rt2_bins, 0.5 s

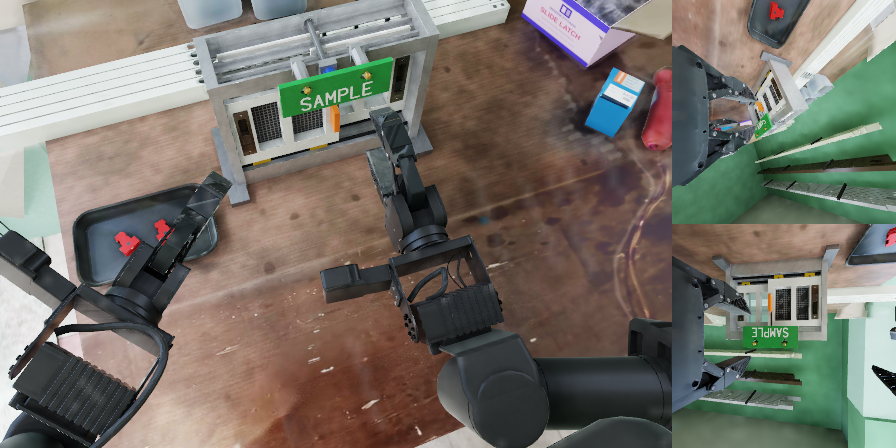R 520 -136 242, 100 -5 1, -1 1 100, 78. L 487 79 258, 75 -62 -24, -9 -46 88, 47. Camera 155 50 783, 42 -15 -89, -34 -94 0

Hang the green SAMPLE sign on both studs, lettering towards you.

0 116 129 128 128 128 128 70 128 128 128 128 128 128 141
